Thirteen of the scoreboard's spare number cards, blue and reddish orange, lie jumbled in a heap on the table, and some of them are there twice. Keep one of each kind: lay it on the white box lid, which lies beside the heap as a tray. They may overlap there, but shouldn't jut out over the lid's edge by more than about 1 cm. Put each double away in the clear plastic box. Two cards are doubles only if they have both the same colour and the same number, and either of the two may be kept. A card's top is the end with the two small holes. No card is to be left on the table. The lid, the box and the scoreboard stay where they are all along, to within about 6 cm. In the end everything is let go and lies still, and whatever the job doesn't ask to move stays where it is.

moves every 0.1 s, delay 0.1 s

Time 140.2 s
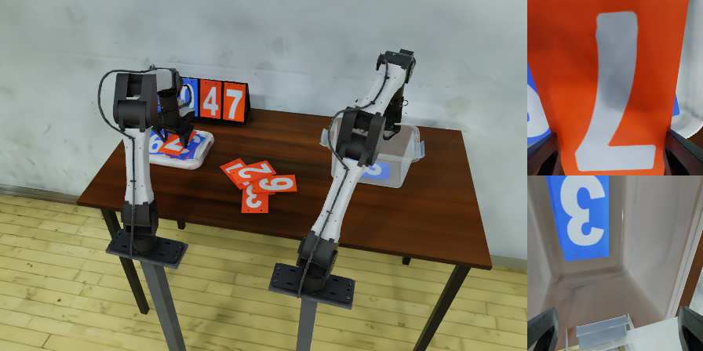C542 R592691516514596525520473594086 L422721536498600502593502463074

L470498517
L471500517
L472500516500503501500
L471501517500503501500
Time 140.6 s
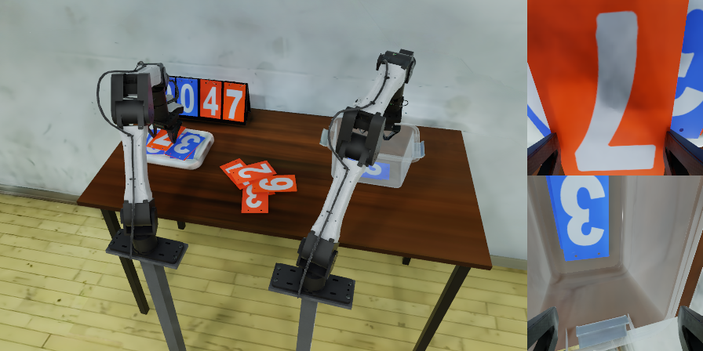C542 R592691516514596525520473594086 L412721541498600501593502463074

L474502514
L482501510
L488505506
L492508504
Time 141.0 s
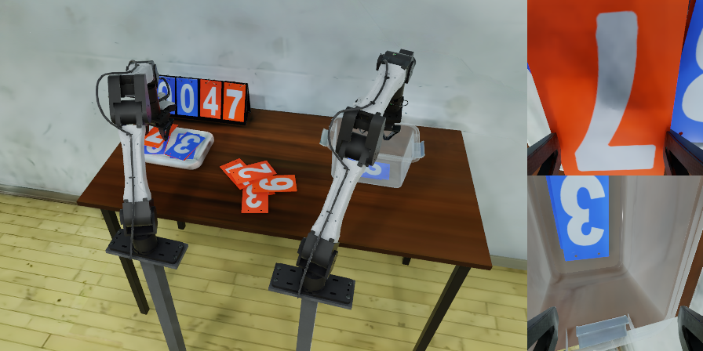C542 R592691516514596525520473594086 L406722545498600500592502462074

L492511503
L492511503
L492511502
L493512501
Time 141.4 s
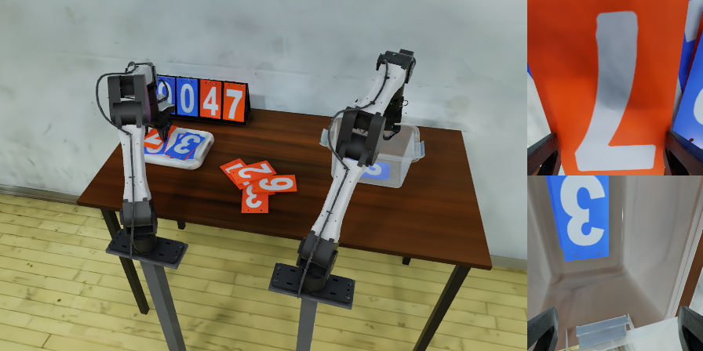C542 R592691516514596525520473594086 L405724546498600501592502461074

L493512500
L494514499
L495512497
L496510496
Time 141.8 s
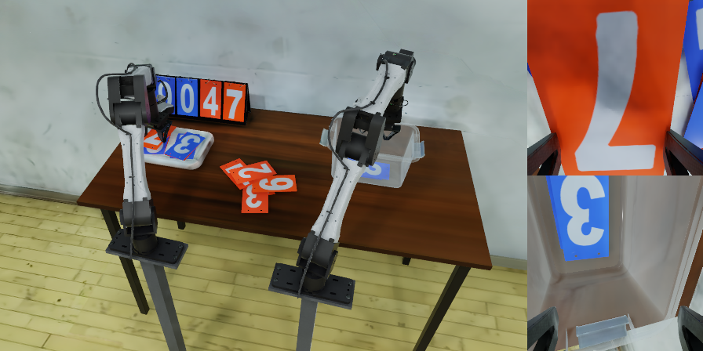C542 R592691516514596525520473594086 L404726547498600502592503461074

L496508496
L496508496
L496507496
L497506496
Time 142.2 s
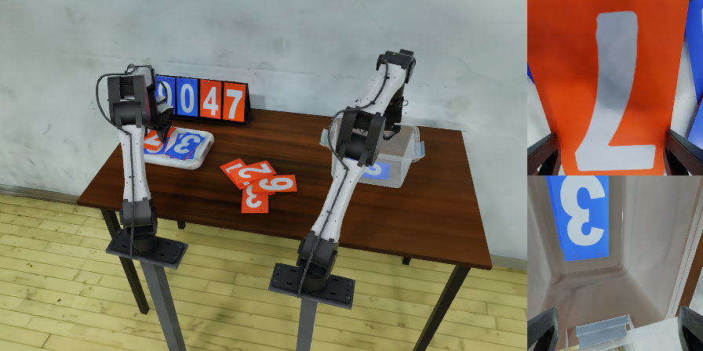C542 R592691516514596525520473594086 L403727546498600501592503461074

L498504498
L500502499
hold
hold
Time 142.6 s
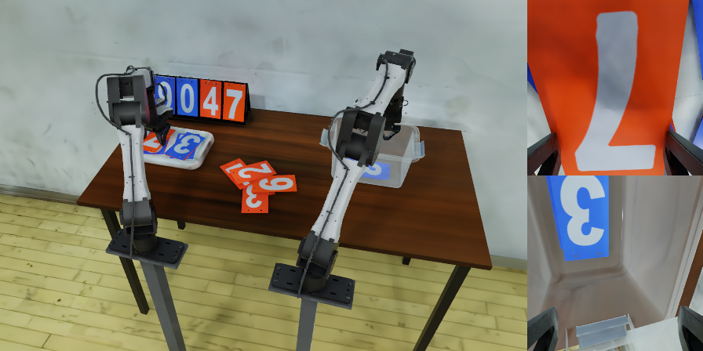C542 R592691516514596525520473594086 L403728546498600500592502461074

hold
hold
L500499500499500500524
L500499500499500500524
L500499501500500500512
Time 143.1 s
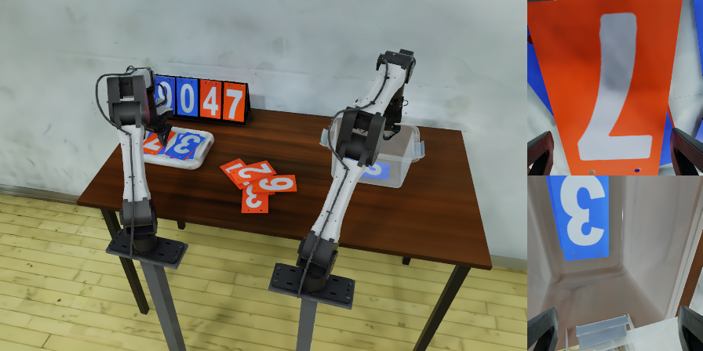C542 R592691516514596525520473594086 L403729546498600500592502461097

L500497502
L500497501
L500497501
L504478500
L507460499501502500500
L520463498503505501500
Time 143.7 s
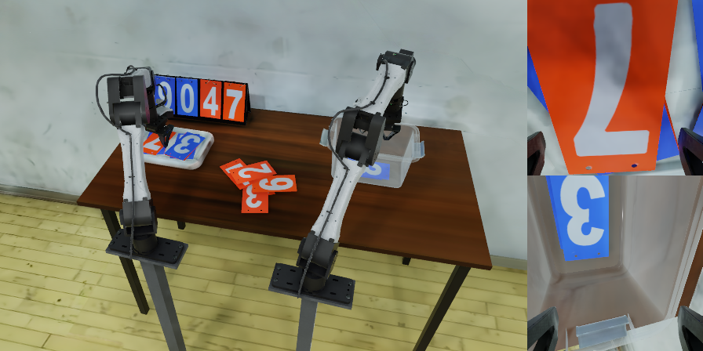C542 R592691516514596525520473594086 L403725544498600496592500461097

L531473497505508501500
L543480490504510500500
L546483484503511500500
L544485484503510500500
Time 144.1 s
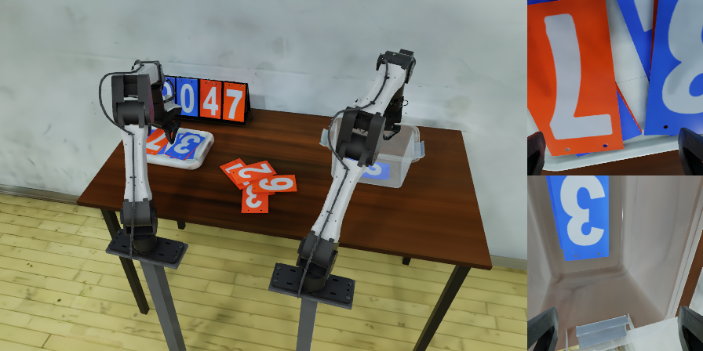C542 R592691516514596525520473594086 L414722541497600496587500452097

L543487484503510499500
L530488489504506499500
L531489489504506499500
L535489487504507499500
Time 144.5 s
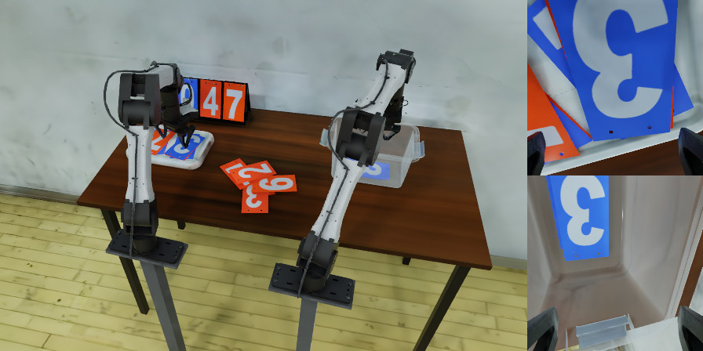C542 R592691516514596525520473594086 L425722537497600496582500443097

L542489483503508499500
L533488488504506499500
L531489488504505499500
L534490487504506498500
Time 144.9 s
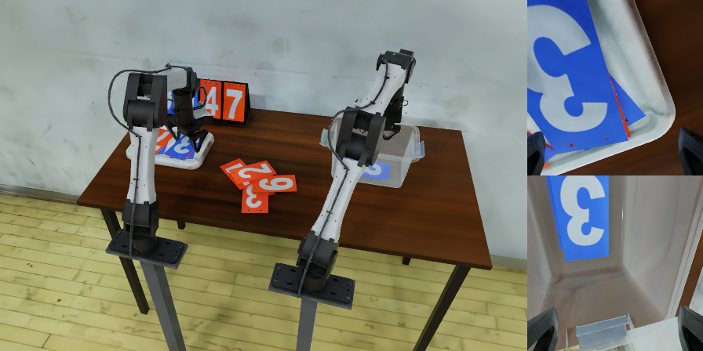C542 R592691516514596525520473594086 L436722533496600496576500435097

L540490483503507498500
L532490487503506498500
L532490487503505498500
L535490486503506498500
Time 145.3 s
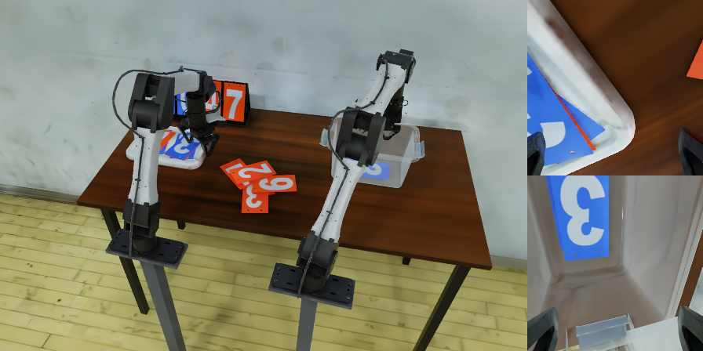C542 R592691516514596525520473594086 L447722529496600496570500428097

L541490483503507498500
L533490486503506497500
L531490486503505497500
L534491485503506497500
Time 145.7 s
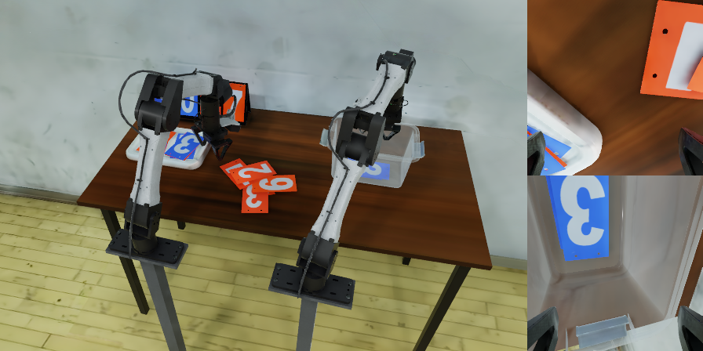C542 R592691516514596525520473594086 L457723525495600496563500422097

L541491483503507497500
L534491486503506497500
L533491488503505497500
L536492488502506497500
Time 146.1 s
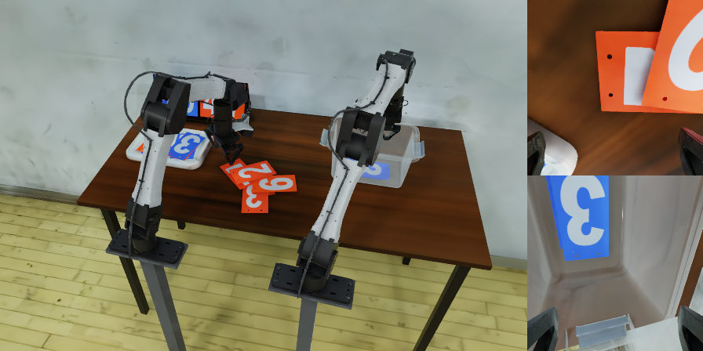C542 R592691516514596525520473594086 L468723520495600497555500417097

L540492488502506496500
L535494489502505497500
L529499489500504498500
L525502491499503498500
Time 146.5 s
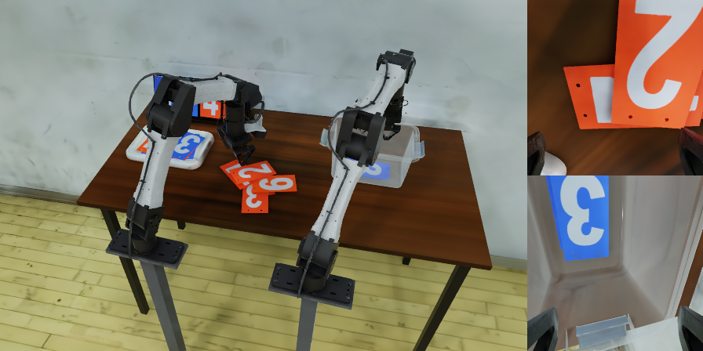C542 R592691516514596525520473594086 L478721517497600500549502413097

L524501491499503498500
L523500491499503498500
L520499492
L517499493499502498500
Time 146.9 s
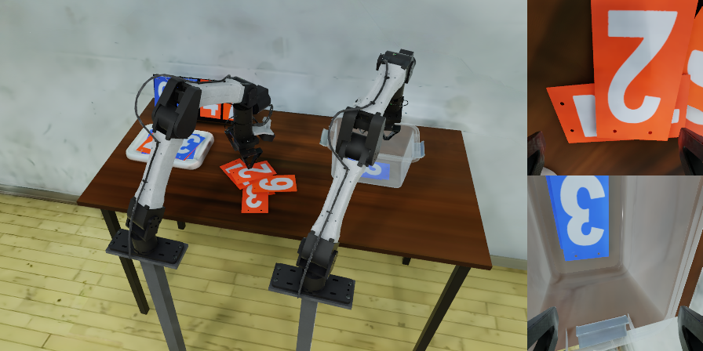C542 R592691516514596525520473594086 L484721515497600500545501411097

L515500493
L515500493499501499500
L515500493499502499500
L515500493
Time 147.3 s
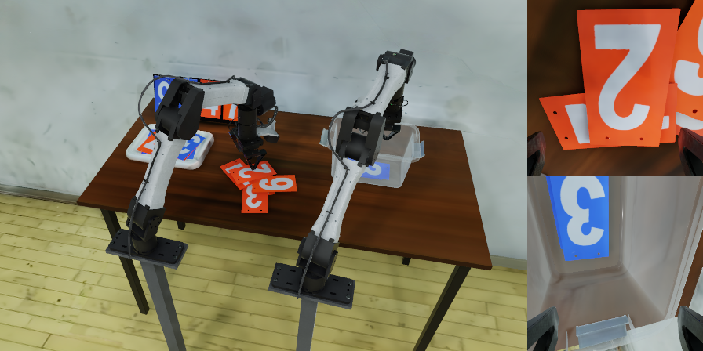C542 R592691516514596525520473594086 L487721514497600500542501409097

L512499495
L509499496
L507499497
L506499496
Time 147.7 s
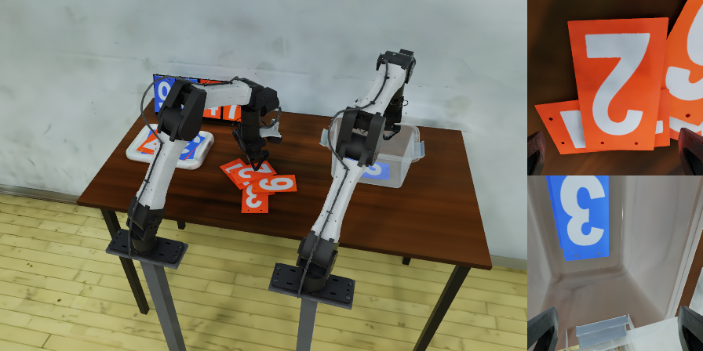C542 R592691516514596525520473594086 L488721514497600500542501409097

L506499496
L506499496
L506499497
L504500498
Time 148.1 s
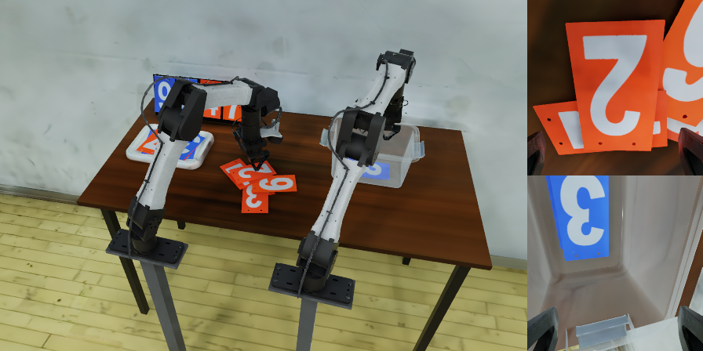C542 R592691516514596525520473594086 L489721513498600500542501409097

L502501499
hold
hold
hold
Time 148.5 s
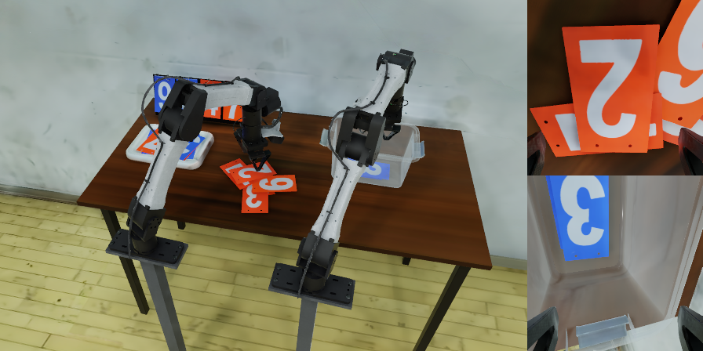C542 R592691516514596525520473594086 L490721513498600499542500409097

hold
L504510502498500501500
L508518503497500502500
L509523503496500502500
L507520502496500502500
L506511502
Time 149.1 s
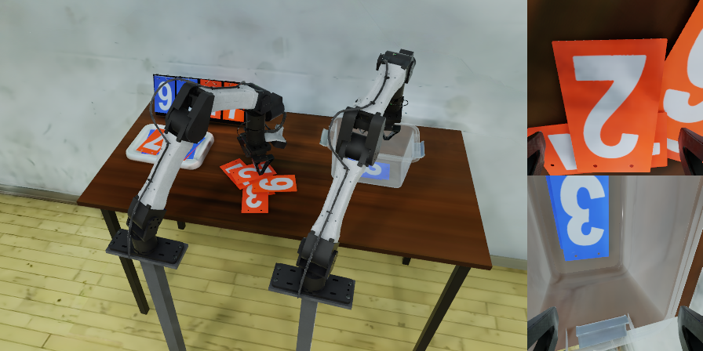C542 R592691516514596525520473594086 L492728514495600495542497409097

L504507502
L502506501499500500500
L501508500
L501509500
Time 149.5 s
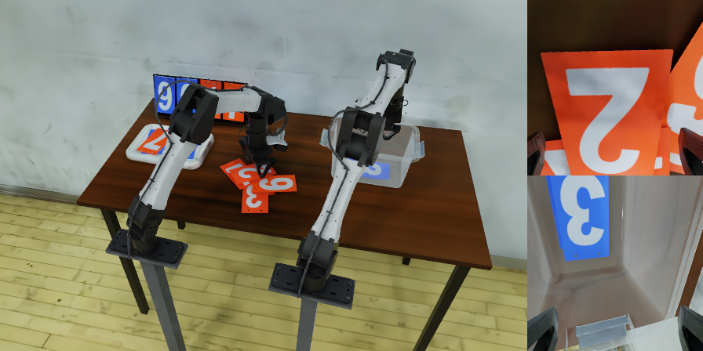C542 R592691516514596525520473594086 L493731514495600493542496409097

L501509500
L501510500
L500510499
L498508497
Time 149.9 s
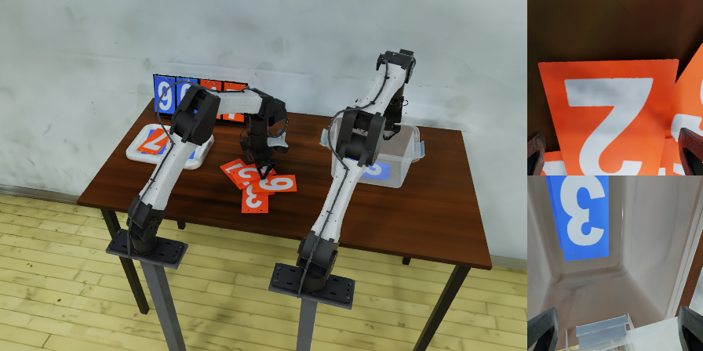C542 R592691516514596525520473594086 L494732515496600494542496409097

L497507497
L496507497
L496507497
L496506497
L497505497
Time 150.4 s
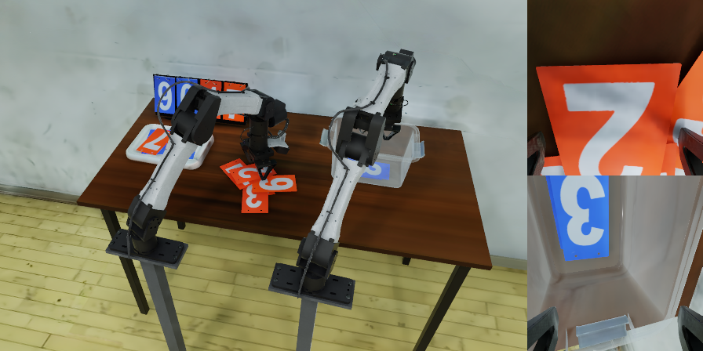C542 R592691516514596525520473594086 L493733514495600494542496409097

L498503498
L499502499
L499502499
L499501499
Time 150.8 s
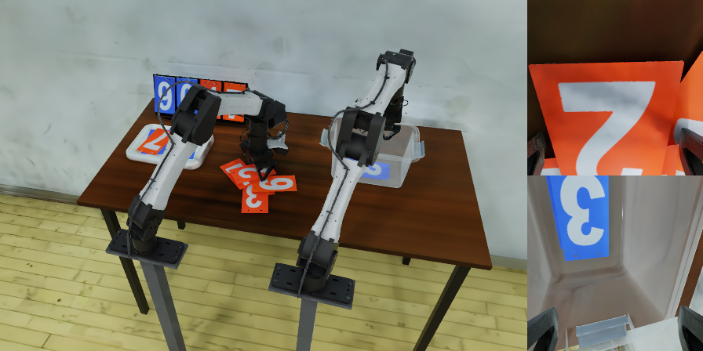C542 R592691516514596525520473594086 L493734514495600493542496409097

hold
L499501499
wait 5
L499501500500500501495
L499501500500500501495
L499501500500500501494
L499501500500500501494
L499501500500500501494
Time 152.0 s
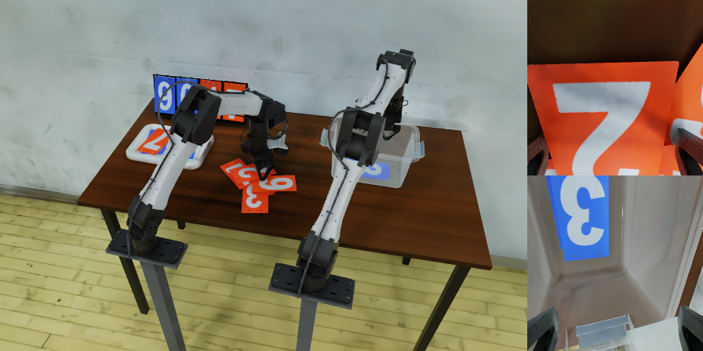C542 R592691516514596525520473594086 L493734513496600492542495410089

L499501501500500501494
L499501501500500501494
L499501502500500501494
L499501502501500500494
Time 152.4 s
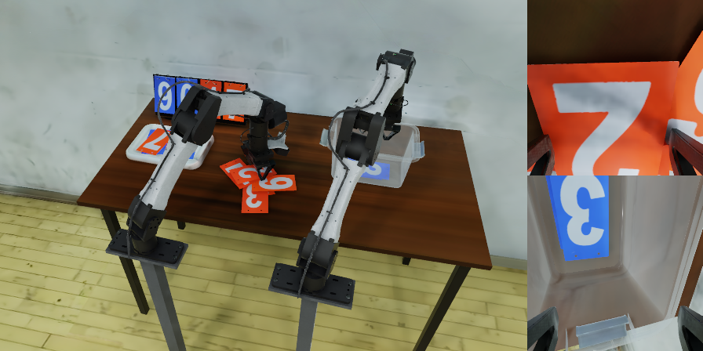C542 R592691516514596525520473594086 L494734513496600492542495409081

L499501503501500500494
L498501502500500501494
L498500502501500501494
L498500502501500501494
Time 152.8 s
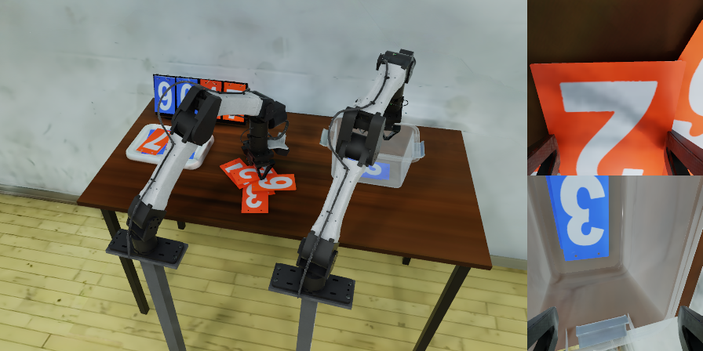C542 R592691516514596525520473594086 L494734513496600492542494409075

L498501502501500501495
L498500502501500501495
L499494503502500500507
L500488504503500498500
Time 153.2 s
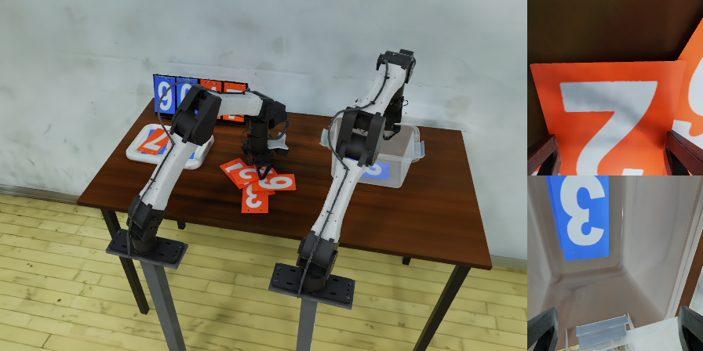C542 R592691516514596525520473594086 L494734513496600492542494409074

L503473506506500496500
L505459507509500493500
L505459507509500493500
L506462505507500492500
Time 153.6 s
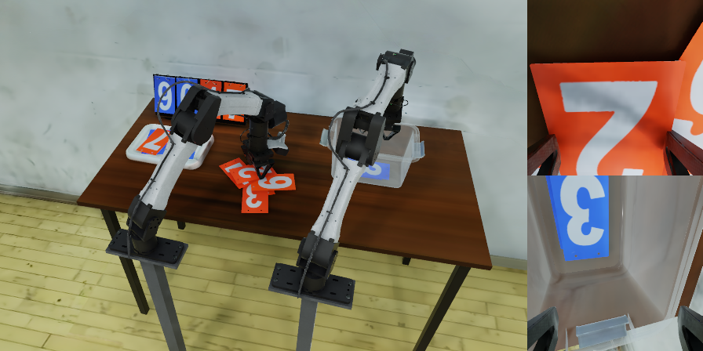C542 R592691516514596525520473594086 L493732514495600495542498409074

L508466504505500492500
L508471502504500492500
L508471501504500492500
L508472501503500492500
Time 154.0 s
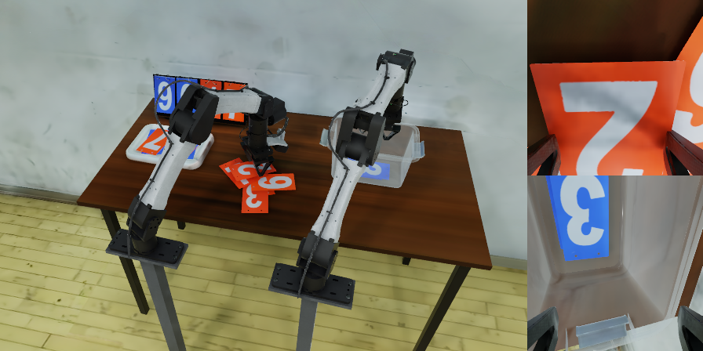C542 R592691516514596525520473594086 L493730515495600497542499409074

L508474501503500492500
L507481500502500494500
L505490499500500496500
L503497499
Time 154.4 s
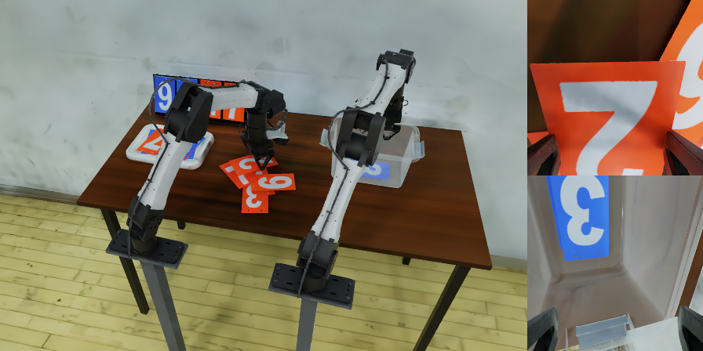C542 R592691516514596525520473594086 L494724515501600500542500409074

L502500500
hold
hold
hold
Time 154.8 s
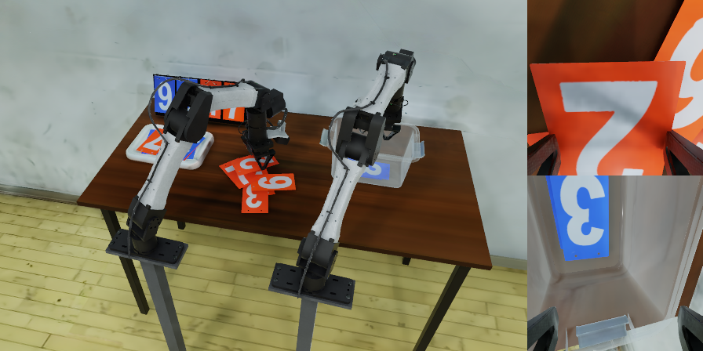C542 R592691516514596525520473594086 L495724515502600499542499409074

hold
L487499508501496500500
L474498515500492501500
L462498520500488501500
L468499514500490501500
L468499511500490501500
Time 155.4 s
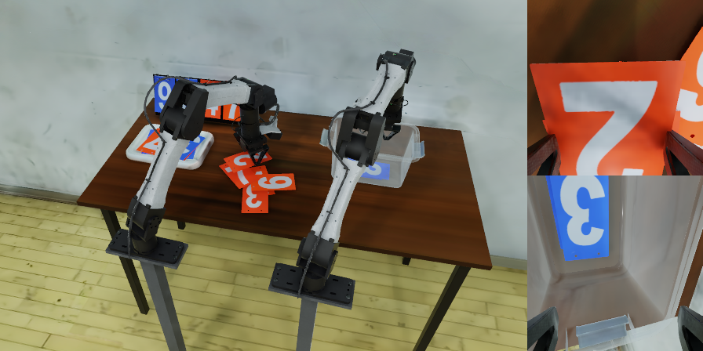C542 R592691516514596525520473594086 L486723521502600499551499414074

L466499512500490501500
L461499514499488501500
L468499512499490501500
L469500512499490501500
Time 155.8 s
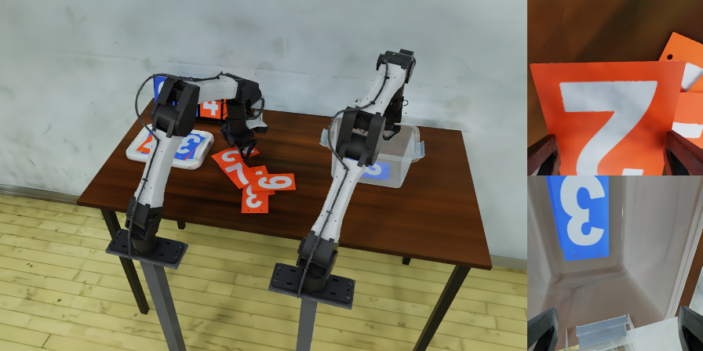C542 R592691516514596525520473594086 L476722526502600500560499420074

L466500511499490502500
L462499513499489502500
L468499509499490502500
L468499510499490502500
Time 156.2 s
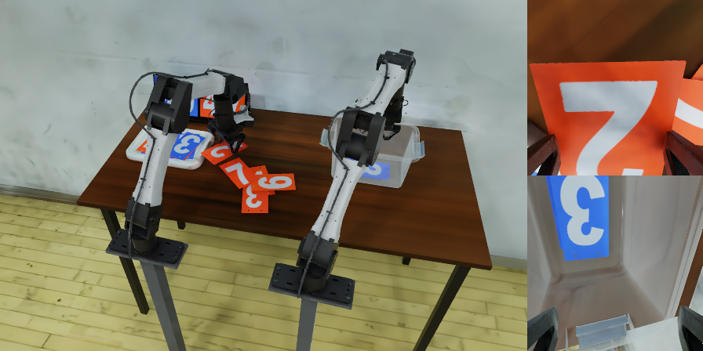C542 R592691516514596525520473594086 L466722531502600500569499427074

L465498511499489502500
L461497515499488502500
L468497513500490501500
L470498515501490501500
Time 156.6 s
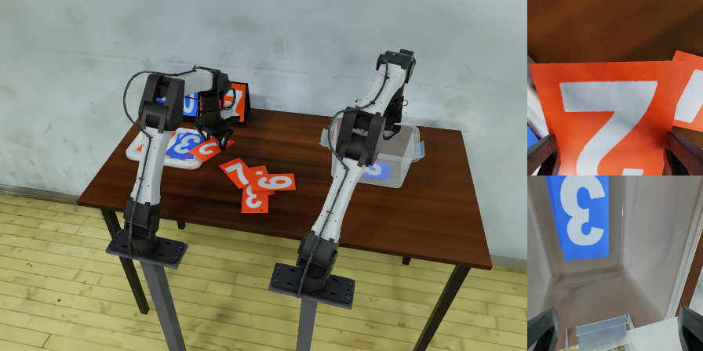C542 R592691516514596525520473594086 L455721535501600499577498436074

L467500516500490502500
L464499519500489502500
L469502515499490502500
L469510513497490503500
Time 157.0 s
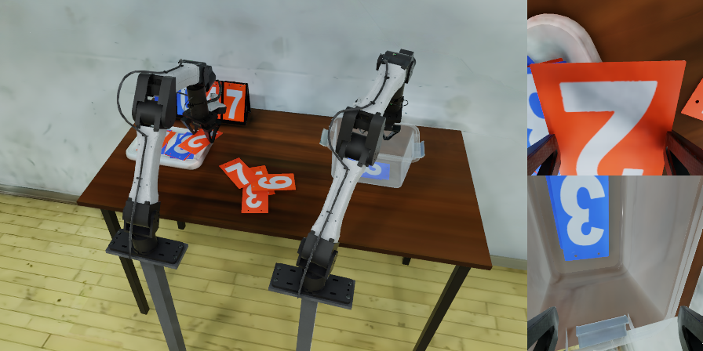C542 R592691516514596525520473594086 L445717541502600503583500444074

L471516511496491503500
L472518512496491503500
L471517510496491503500
L480515506496494503500
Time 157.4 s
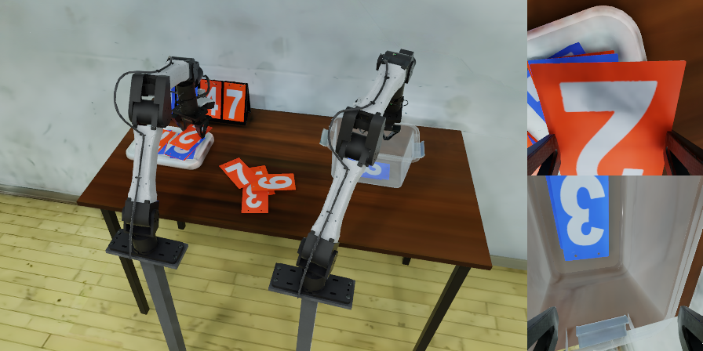C542 R592691516514596525520473594086 L437718545502600502588499452074

L487520503496496503500
L491524501496498503500
L491526500495498503500
L490527500495498502500
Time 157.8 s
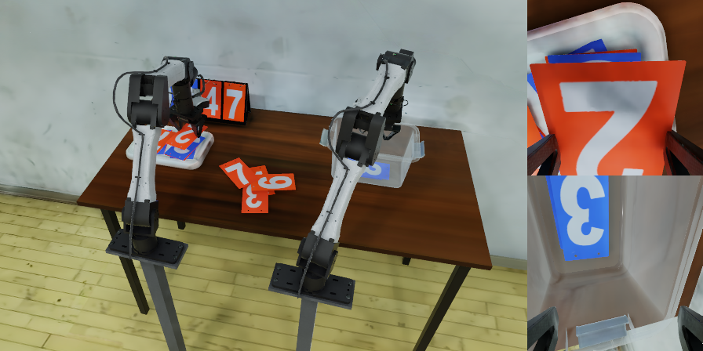C542 R592691516514596525520473594086 L435719546502600502589499454074

L490529499495497503500
L491528498495498503500
L491529496495498503500
L491530494494498503500
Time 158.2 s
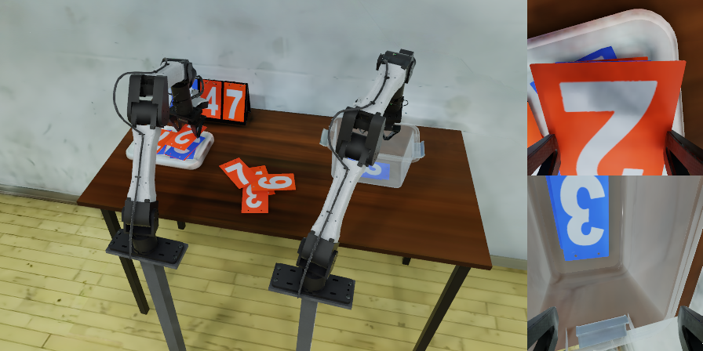C542 R592691516514596525520473594086 L434721548502600504589500455074

L491528493493498503500
L492525493494498503500
L493523493494498503500
L493522493494499503500
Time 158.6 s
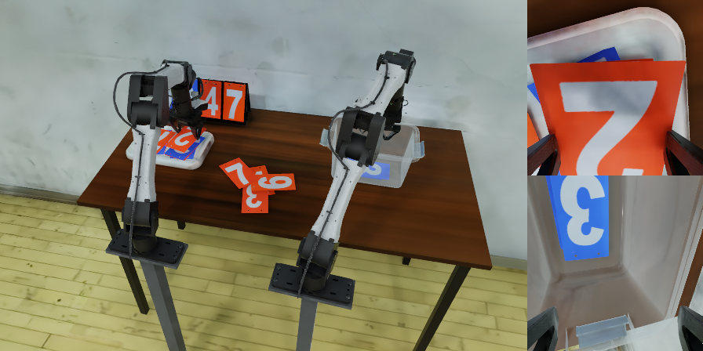C542 R592691516514596525520473594086 L434723548502600503590500456074

L493521493494499503500
L493521493494499503500
L494519494495499502500
L496512496497499502500
